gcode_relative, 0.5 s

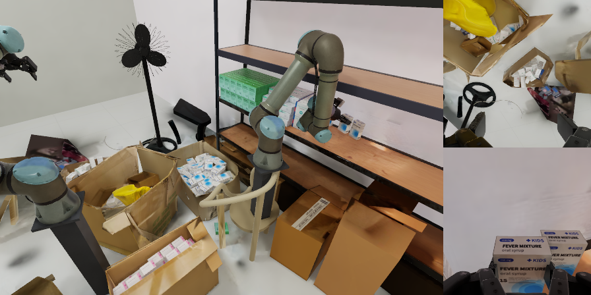R 91 -1037 753, 0 -87 -50, -100 0 1, 55. L 371 529 1087, 48 -2 -88, 2 100 -2, 87. Camera -802 60 1399, 77 -27 -57, -33 -94 0

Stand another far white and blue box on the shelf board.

T1 G91 G1 X0.0 Y0.0 Z-5.9 A0.0 B0.0 C0.0 S14.8
